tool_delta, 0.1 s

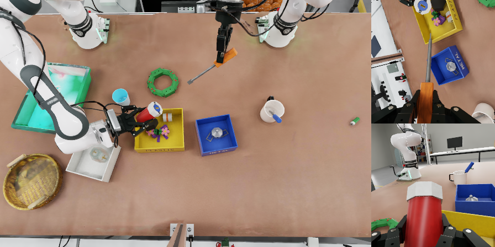R -170 877 340, 87 22 44, 43 10 -90, 53. L 109 634 449, -8 82 -56, 32 55 77, 22. Camera 1039, -1 95 32, 100 1 0

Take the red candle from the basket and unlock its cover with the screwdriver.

R517512544505513491460 L500500500500500500478
